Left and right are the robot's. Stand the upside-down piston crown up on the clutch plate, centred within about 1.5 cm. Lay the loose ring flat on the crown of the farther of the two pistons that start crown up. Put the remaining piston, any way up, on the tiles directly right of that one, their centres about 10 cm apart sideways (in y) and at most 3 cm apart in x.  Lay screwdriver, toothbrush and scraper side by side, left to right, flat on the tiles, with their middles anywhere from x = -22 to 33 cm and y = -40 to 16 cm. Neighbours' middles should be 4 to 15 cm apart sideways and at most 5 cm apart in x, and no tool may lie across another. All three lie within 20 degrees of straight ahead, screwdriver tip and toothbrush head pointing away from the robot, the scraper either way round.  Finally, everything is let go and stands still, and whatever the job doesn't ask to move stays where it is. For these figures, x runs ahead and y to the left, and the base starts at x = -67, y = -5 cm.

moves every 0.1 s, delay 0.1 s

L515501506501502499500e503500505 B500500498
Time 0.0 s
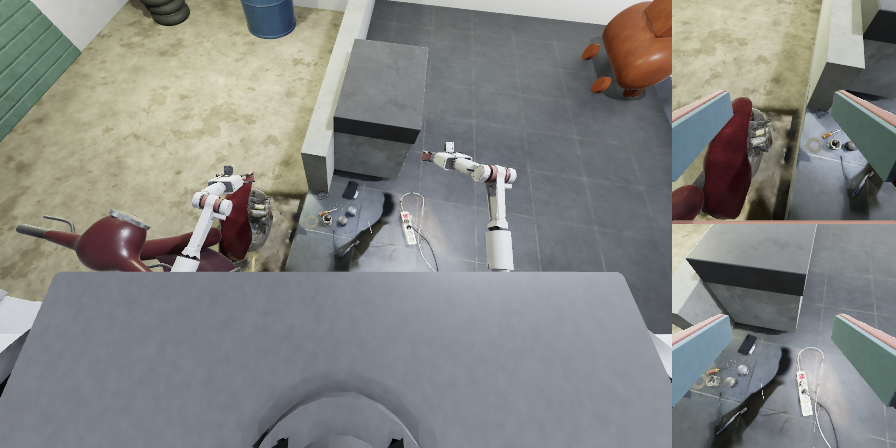C569 R597688397497567574600503501078e605647250 L405700382502568573600497501078e398650236 E500569

L558501521503508495500e513500518
L610498536505515491500e525499535
L650489543508520489500e534496548
L671476538510523489500e539491554
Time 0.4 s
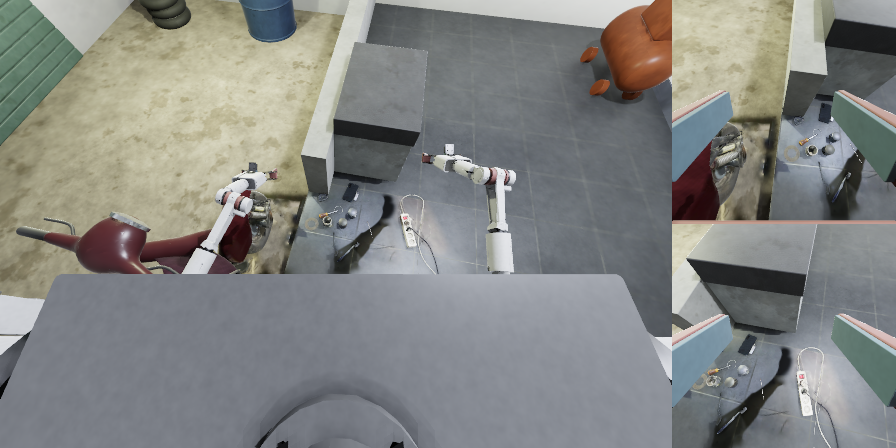C569 R597688397497567574600503501078e605648250 L437701392519563575598489485078e403649244 E500568

L603481519506514494500e524493533
L598475511506514494500e524490532
L628466508509519493500e531485541
L623462503509518495500e531483539
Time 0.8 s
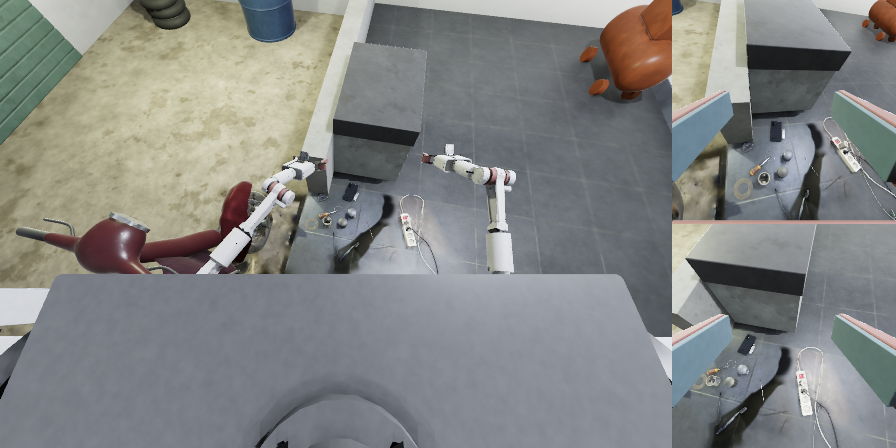C569 R597688397497567574600503501078e605648250 L490693400545551573589481458078e415646261 E500568

L572475499506511497500e519488524
L528488499502505499500e508495509
L505497500
L501497500
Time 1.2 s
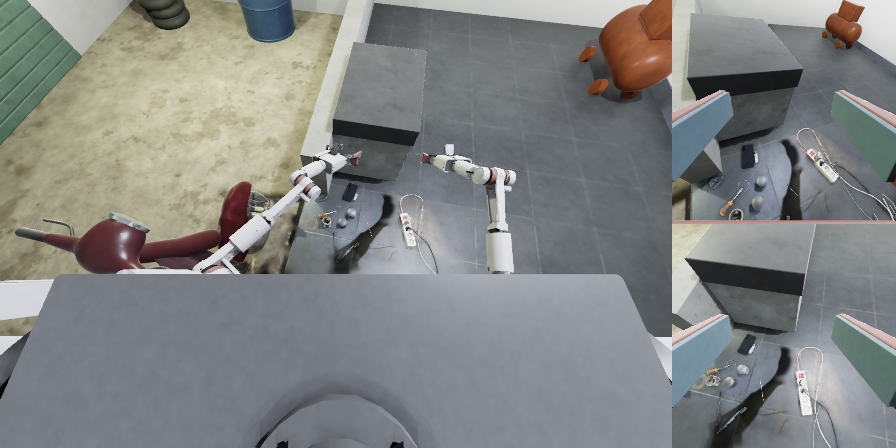C569 R597688397497567574600503501078e605648250 L517684401557544569581482445078e423642270 E500568

L501498500
L501498500
L501498500
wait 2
B500499506
B500497512
B500496516
B500495519
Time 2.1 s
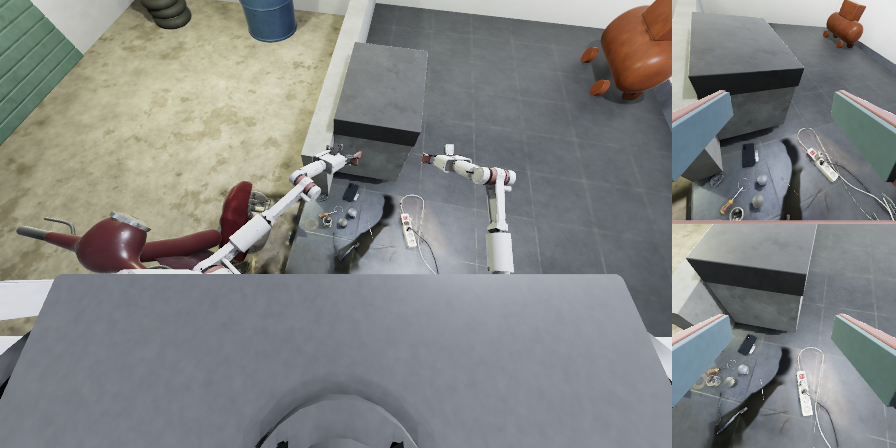C569 R596688398497567574600503502078e605648251 L516684401557544569581482445078e423642270 E500568

B500494520
B500494521
B500494521
B500494521
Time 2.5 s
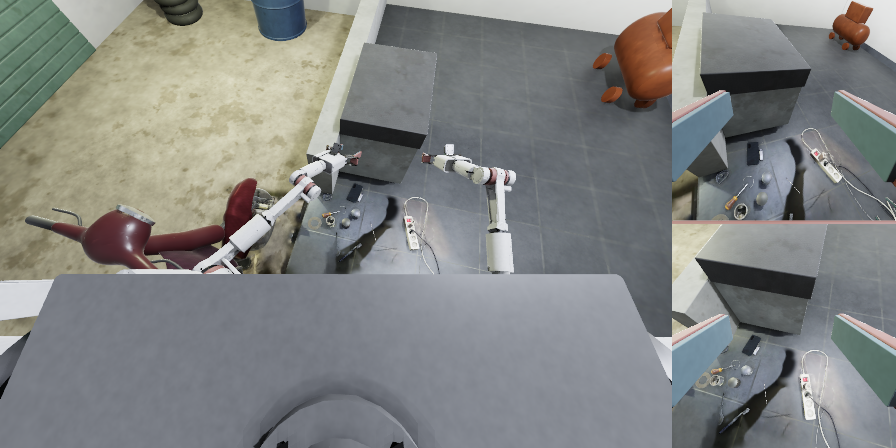C569 R596688398497567574600503502078e605648251 L516684401557544569582482445078e423642270 E500568

B500495521
B500495521
B500495521
B500494522
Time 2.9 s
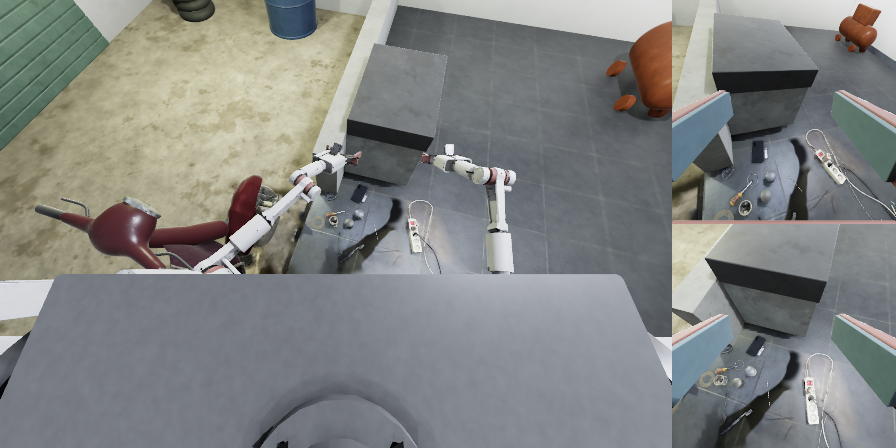C569 R596688398497567574600503502078e605648251 L516684401557544569582482445078e423642270 E500568

B500494522
B500494522
B501494522
B501494521
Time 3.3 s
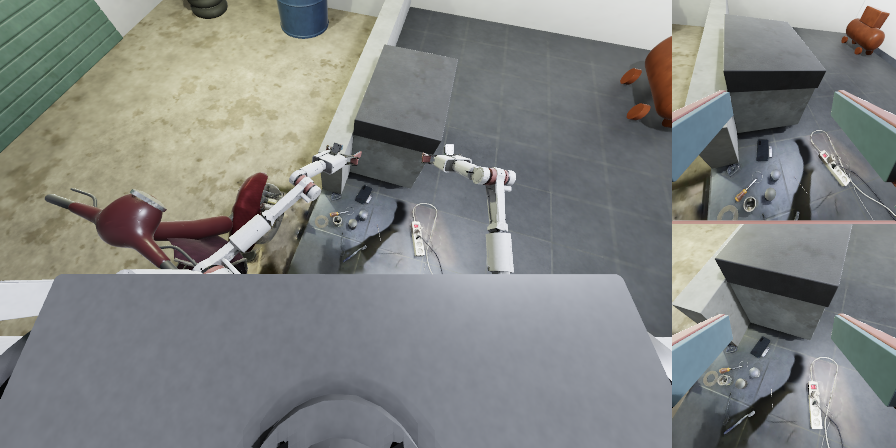C568 R593690398497567574600503502078e601649251 L513686401557544569581482445078e419643270 E500568

B501494521
B501494521
B500494521
B500494521
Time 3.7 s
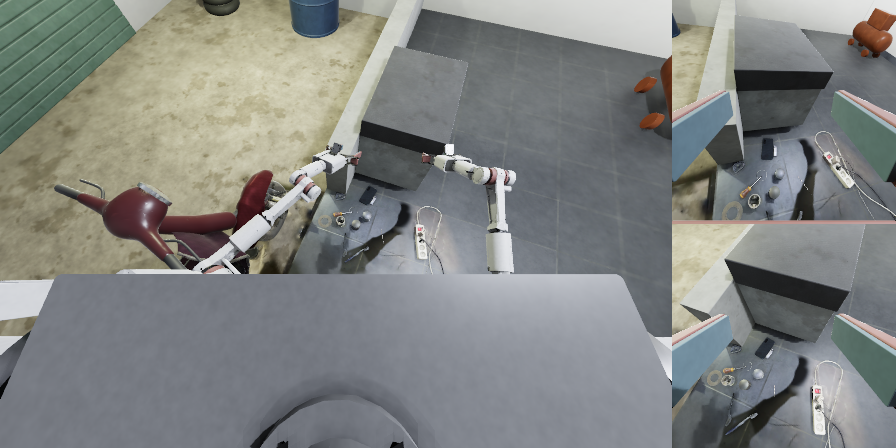C568 R593690398497567574600503502078e601649251 L513686401557544569581482445078e419643270 E500568

B500494522
B501494522
B501494522
B501494521
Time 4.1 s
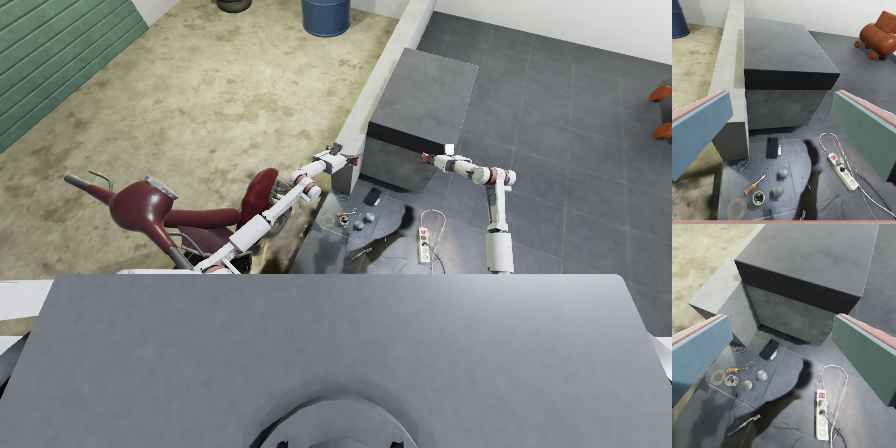C568 R593690398497567574600503502078e601649251 L513686401557544569581482445078e419643270 E500568

B501494521
B500494521
B500494521
B500494522
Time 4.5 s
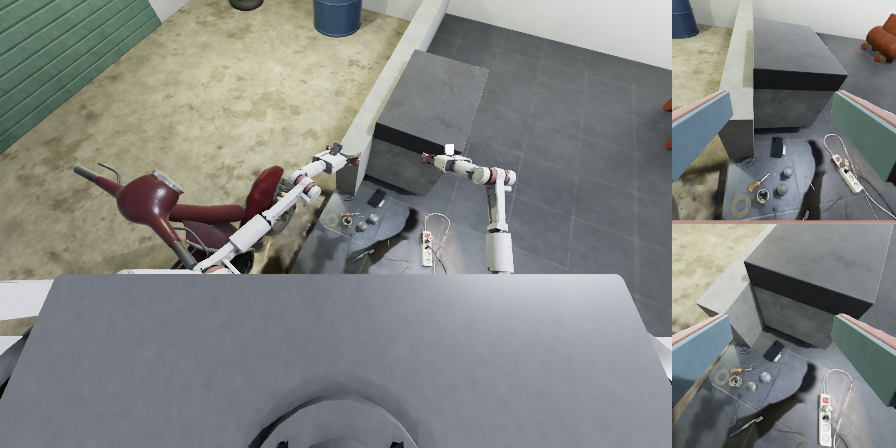C568 R593690398497567574600503502078e601649251 L513686401557544569581482445078e419643270 E500568

B501495522
B501495522
B501494521
B500494521
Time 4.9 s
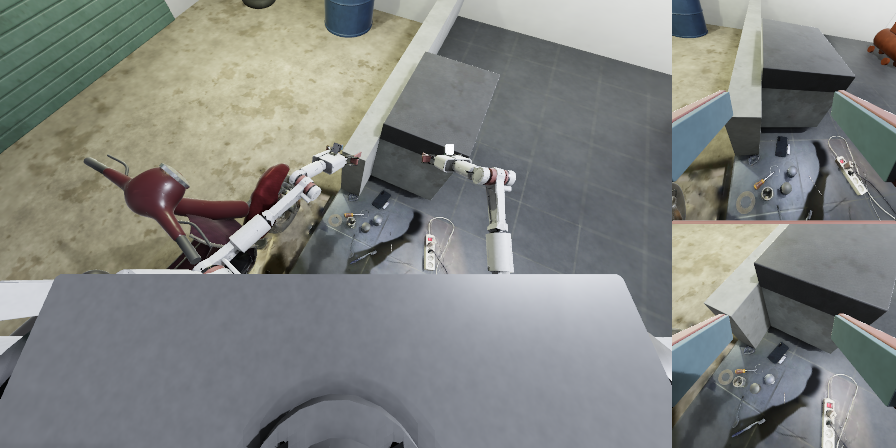C568 R593690398497567574600503502078e601649251 L513686401557544569581482445078e419643270 E500568

B500494521
B500494521
B501494522
B501494522
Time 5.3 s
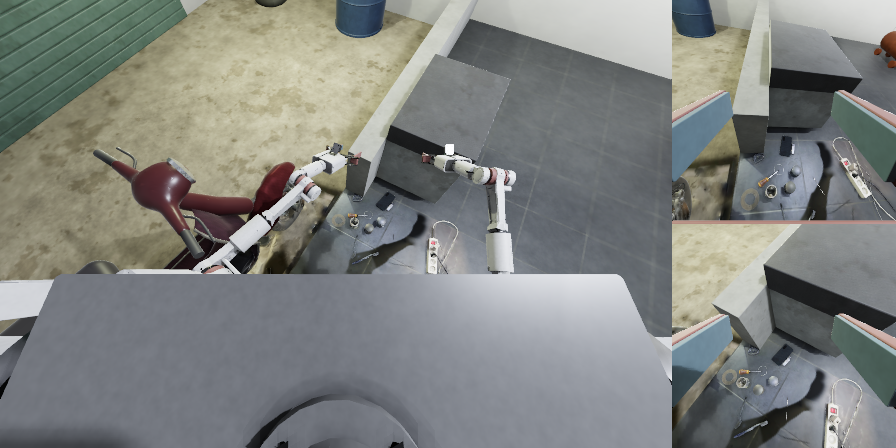C568 R593690398497567574600503502078e601649251 L513686401557544569581482445078e419643270 E500568

B501494522
B500494521
B500494521
B500494521
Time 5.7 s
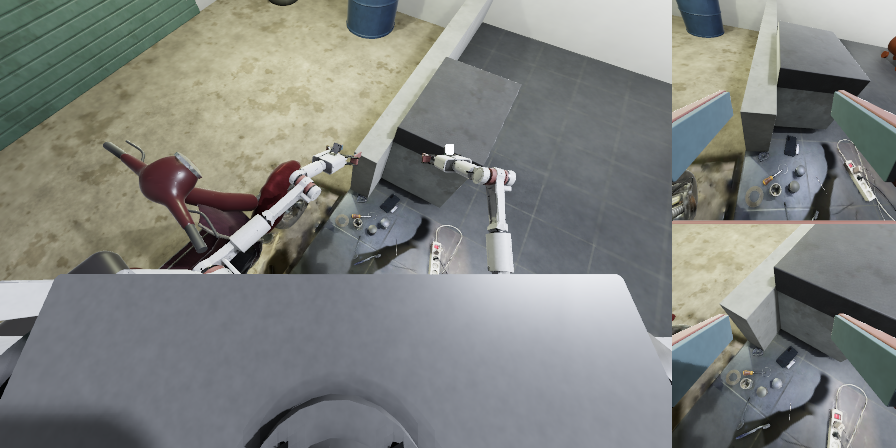C568 R593690398497567574600503502078e601649251 L513686401557544569581482445078e419643270 E500568

B500494521
B501494522
B501494521
B501494522
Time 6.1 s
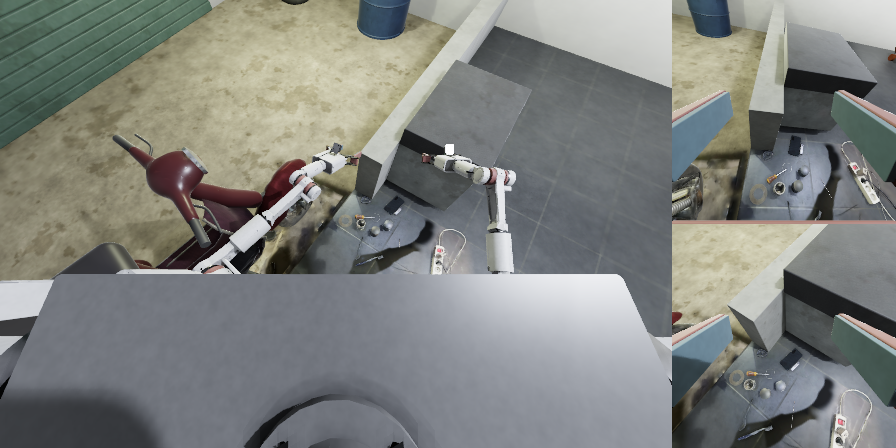C568 R593690398497567574600503502078e601649251 L513686401557544569581482445078e419643270 E500568

B500494522
B500494521
B500494521
B500494521
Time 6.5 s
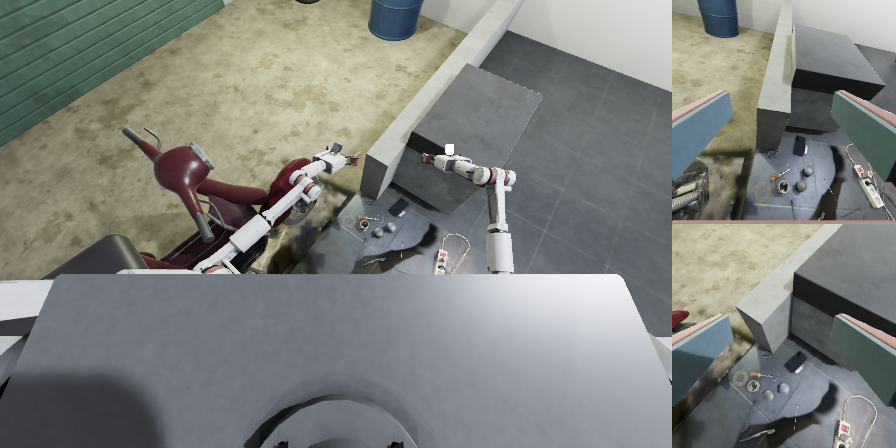C568 R593690398497567574600503502078e601649251 L513686401557544569581482445078e419643270 E500568

B500494521
B500494522
B500494522
B501494522
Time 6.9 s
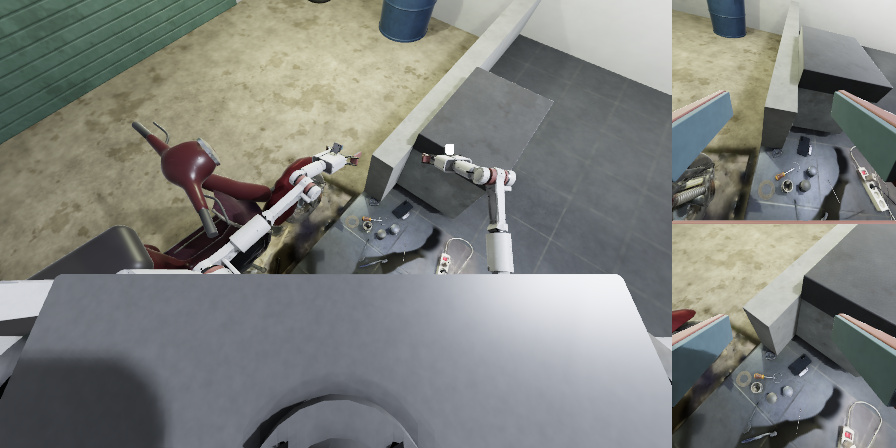C568 R593690398497567574600503502078e601649251 L513686401557544569581482445078e419643270 E500568

B501494522
B501494521
B500496515
B500497510
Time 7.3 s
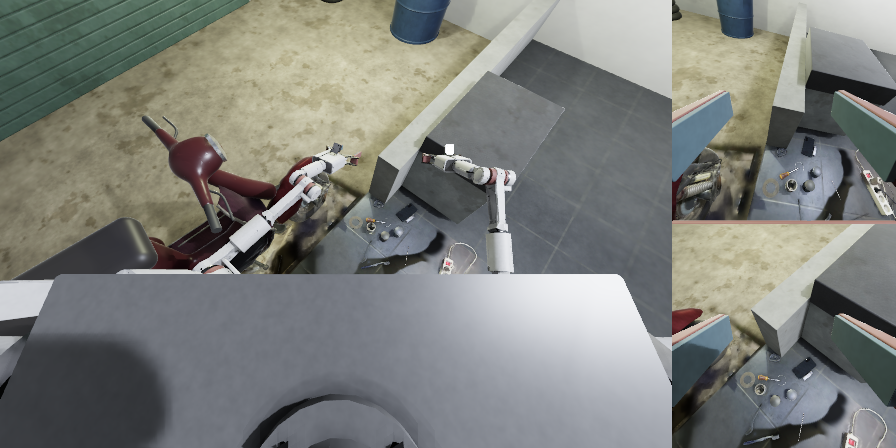C568 R593690398497567574600503502078e601649251 L513686401557544569581482445078e419643270 E500568

B500498505
hold
hold
hold
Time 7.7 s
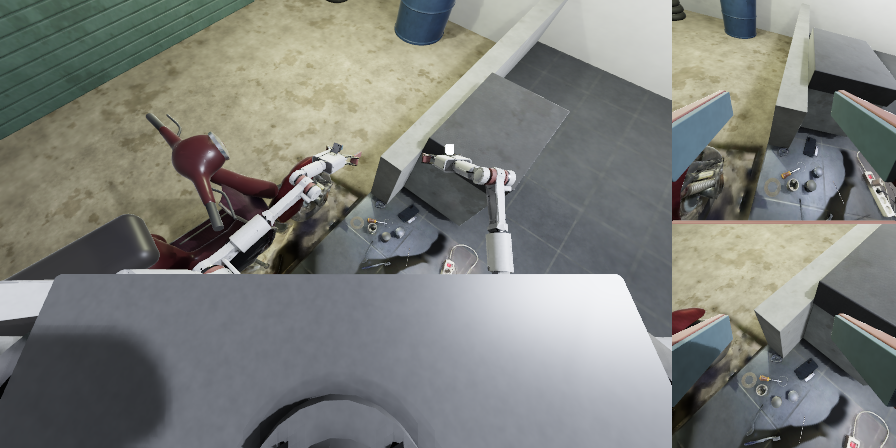C568 R594690397497567574600503501078e601649251 L513686401557544569581482445078e419643271 E500568

hold
R501504500e500500501
R503514500498501500500e500499503
R507529500495501501500e501498507
R510544499493502501500e501498510
R512554497492503501500e501497512
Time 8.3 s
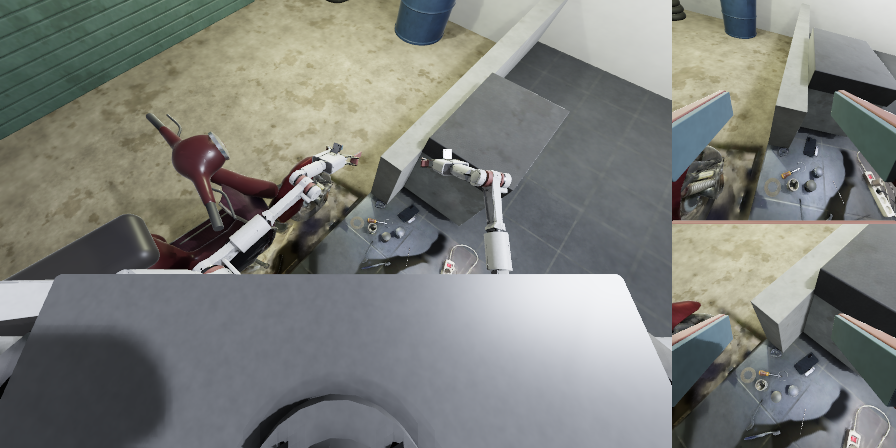C568 R596700397498571571600503500078e601649252 L513686401557544569581482445078e419643271 E500568

R514563492490503501500e502496514
R516569487489503501500e502496516
R517572482488503501500e502495517
R517574475487504500500e503494518
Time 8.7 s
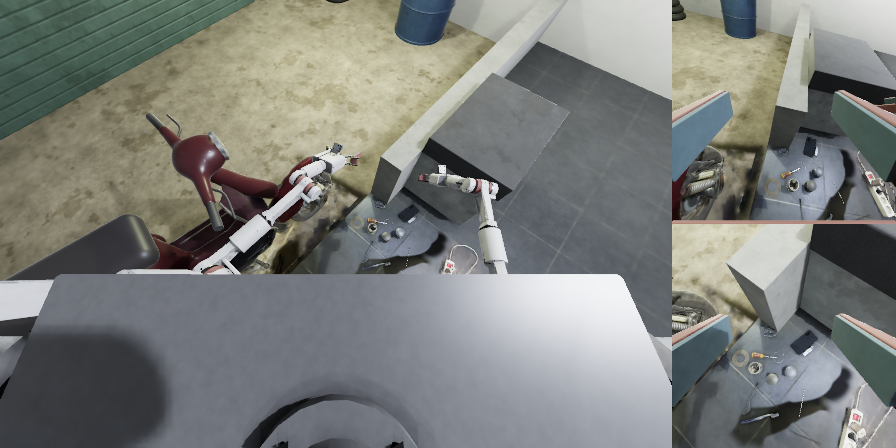C568 R602727392500581559600504495078e602647258 L513686401557544569581482445078e419643271 E500568

R517572469487504500500e503494518
R516569463487504501500e502494517
R515563460488504501500e502494516
R513555458489504500500e502494515
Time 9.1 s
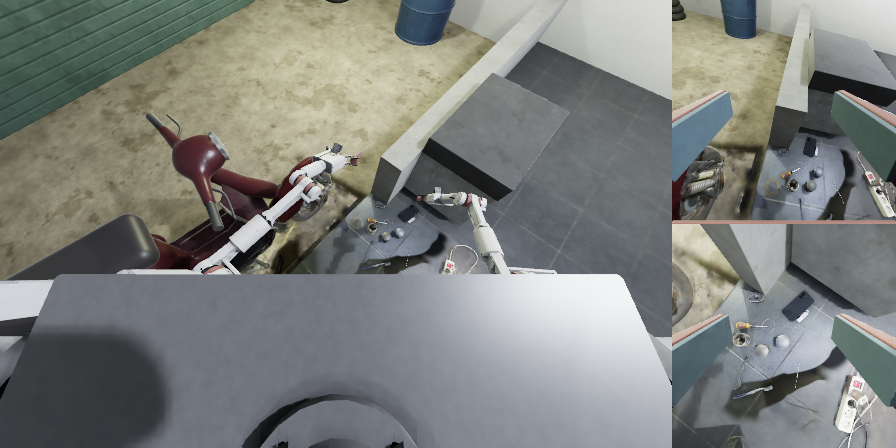C568 R609758378502590543599503488078e603645265 L513686401557544569581482445078e419643271 E500568

R511547457489504500500e502494513
R509539460490503500500e502495512
R507530467493502500500e501495510
R505521475495502500500e501497507
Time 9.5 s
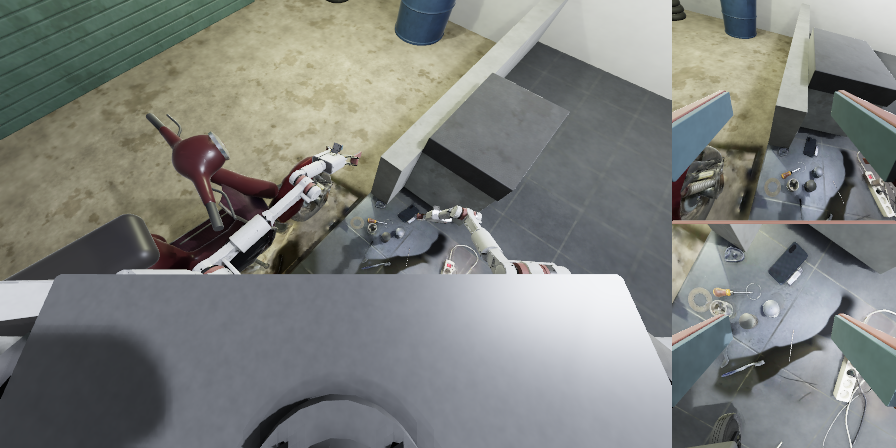C568 R613777361504596529598501483078e604643270 L513686401557544569581482445078e419643271 E500568

R503512485497502500500e501498505
R502503495e500499502
hold
hold
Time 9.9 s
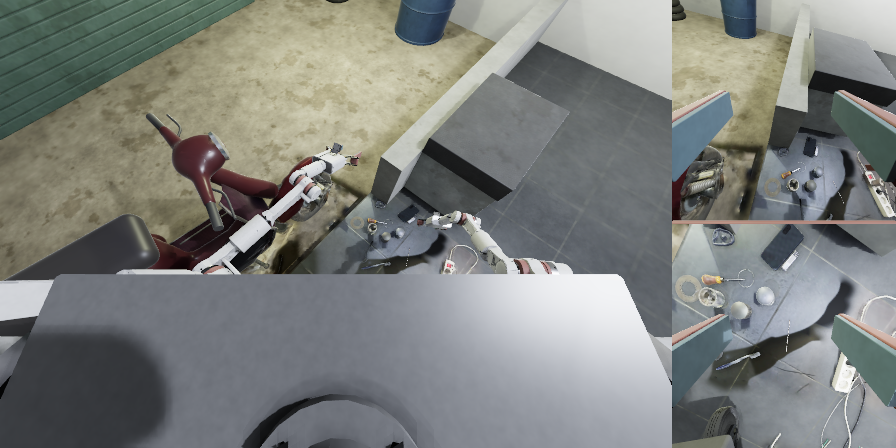C568 R615781356505597526598500481078e604642272 L513686401557544569581482445078e419643271 E500568

hold
hold
R500506502498500500500
R500512503497500501500
R500510508497500501500
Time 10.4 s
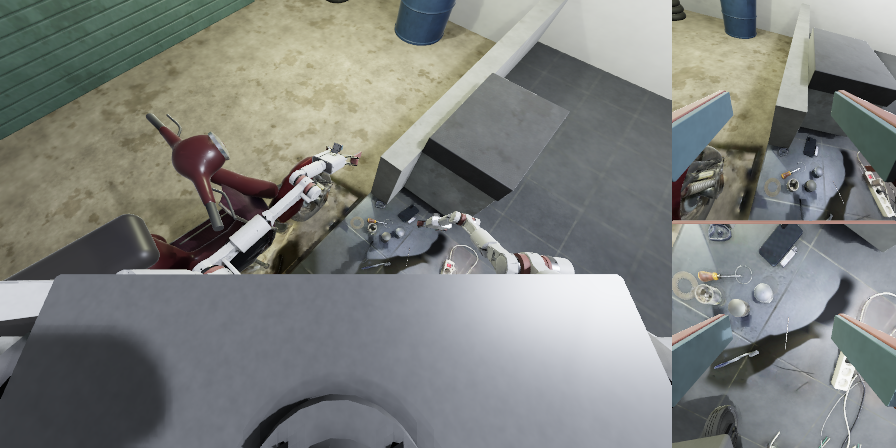C568 R615784355505597524598500481078e604640277 L513686401557544569581482445078e419644271 E500568

R500509507496501501500
R501510507
R501511504498500500500
R501513504496500501500 L500497499
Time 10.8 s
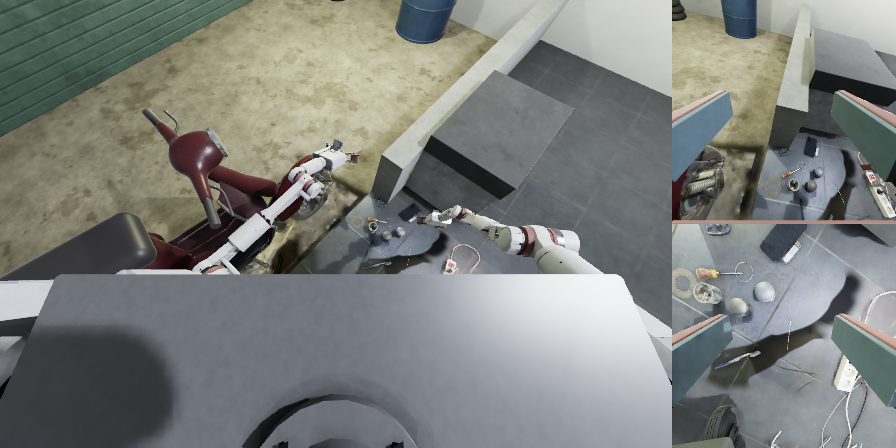C568 R621781362503598520598500481078e611631294 L520680405557544569581482445078e425642275 E500568

R501514506496500501500 L500494500
R502515505497499500500 L500495500
R501515507497499500500 L500494499
R501515505497500501500e502516512 L500493499
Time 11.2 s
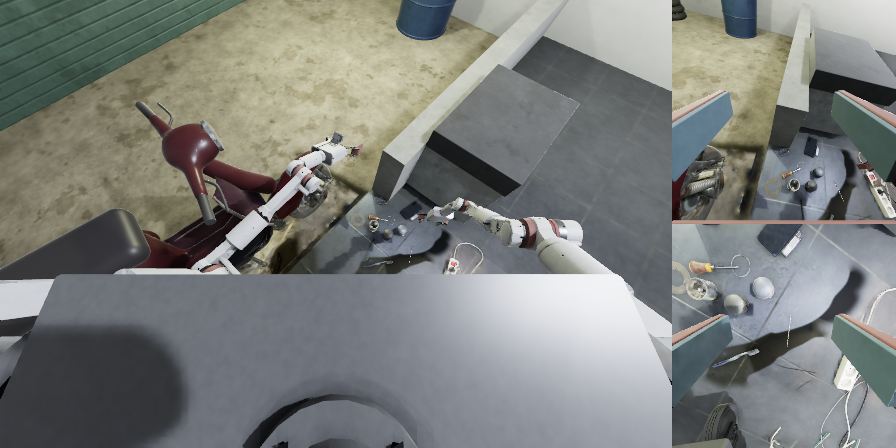C569 R614781356502599514598500482078e604632290 L512675396556544570582482445078e418645266 E500568

R502515506497500501500e503517511 L500492500
R500509505 L500491500
R501510504497500500500 L500491499
R501512504496500500500 L499490499
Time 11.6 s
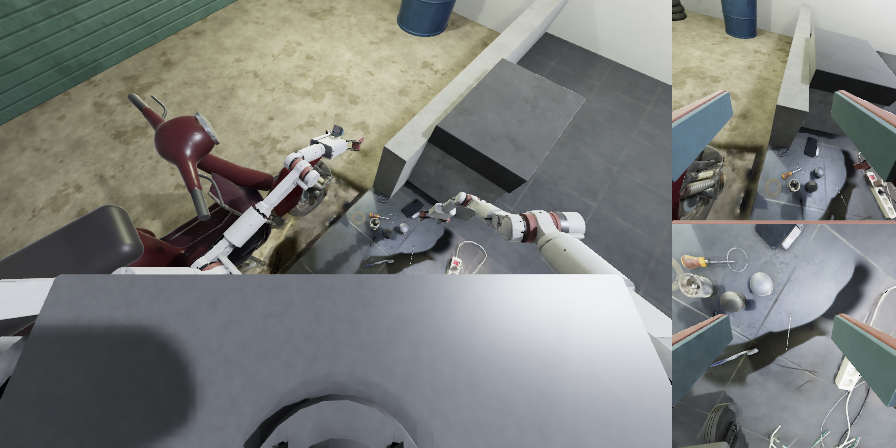C568 R618773361502599510598501480078e606625297 L517663403558544569581482444078e420641276 E500568

R502515506496499500500 L500492499
R501515507496500501500 L500493499
R501515506496500501500 L500493500
R502516506496499500500 L500492500
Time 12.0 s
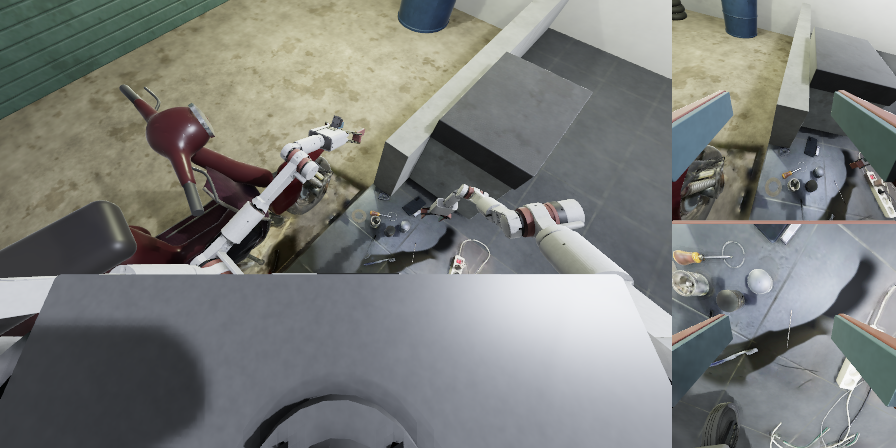C568 R621769364501600506598501481078e608624301 L518654403557544569581482445078e423640277 E500568

R502515505 L500491499
R501510504496500501500 L500491499
R500505504 L500491499
R500508506498500500500 L499490499
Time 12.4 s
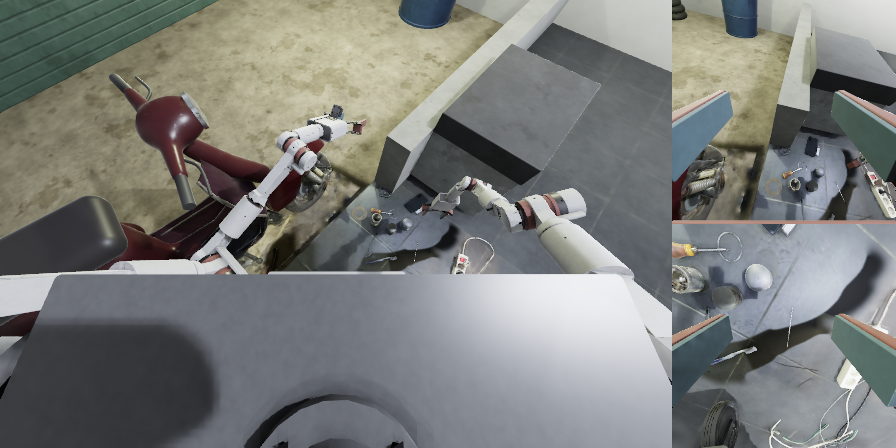C569 R617770365500600501598501482078e605628302 L514651401556544570582482446078e421645277 E500568

R501513504497500500500 L499490499
R501516505496500501500 L500492500
R501514505 L500493500
R501510505497500500500 L500493499
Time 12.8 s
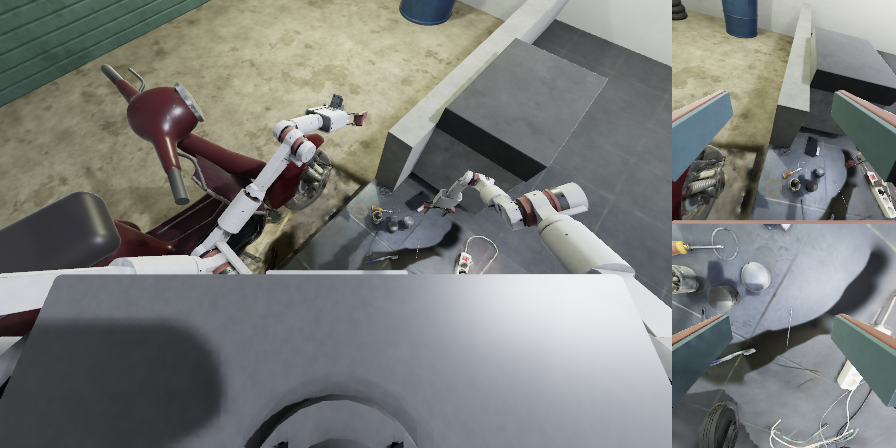C568 R623760366499600498598500481078e609619304 L519635402556544570582482445078e427636281 E500568

R501510505496500500500 L500492499
R500513506496500501500 L500491500
R501514504 L500491500
R501510504497500501500 L500491499
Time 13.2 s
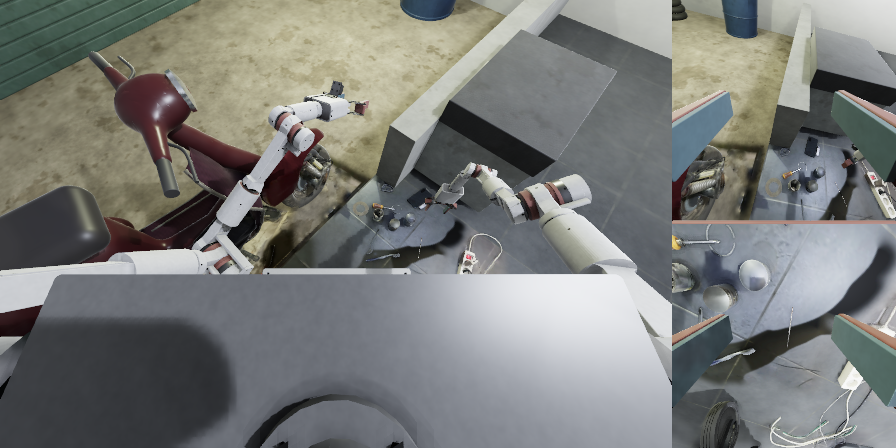C568 R617758368499600494598500480078e602620307 L514630404557544569581482444078e421637287 E500568

R500506504 L500491499
R501509505498500500500 L500491499
R501511503 L499490499
R500510504497500501500 L500492500
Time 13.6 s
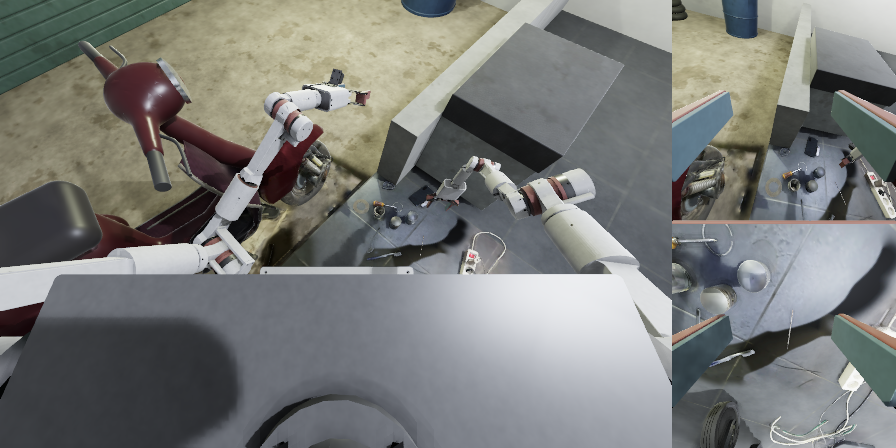C568 R620753369498600491598500481078e606617309 L516621403557544569581482445078e425634289 E500568

R500510505497500501500 L500493500
R501513506497500500500 L500493499
R501514504 L500492499
R501509504497500501500 L500491500
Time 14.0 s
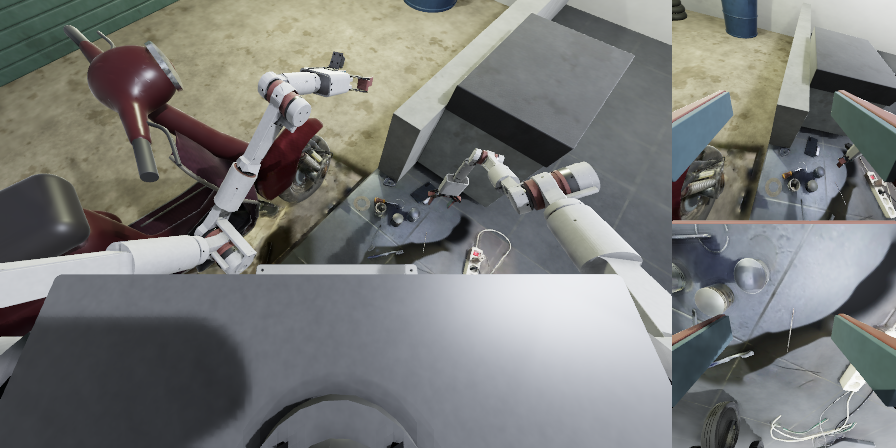C569 R620748367497599488598500481078e606616308 L516612399556544570582482445078e428631290 E500568

R501510505496500501500 L500491499
R501512505499500500500 L499491499
R500510503497500501500 L500491499
R500505502497500501500 L500491499
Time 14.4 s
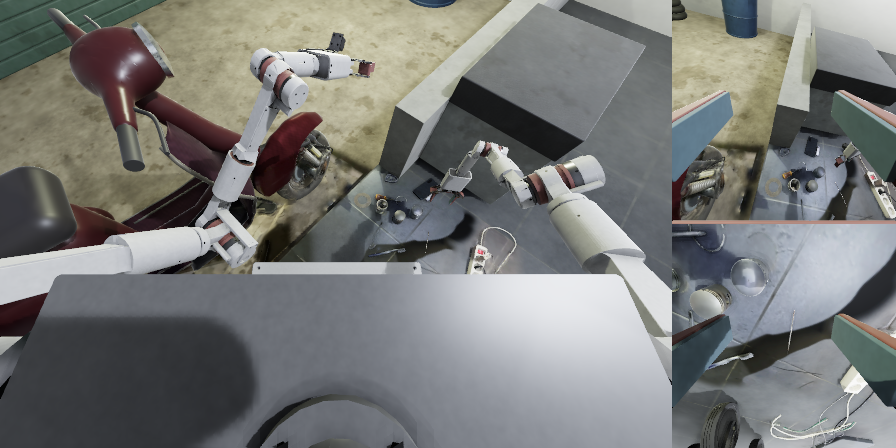C569 R626741369496599484598501481078e612611311 L523601401557544569581482445078e436626296 E500568

R501509505497500500500 L500491499
R501513505497500500500 L500491500
R501513504499500500500 L500491500
R501509504497500501500 L500491499
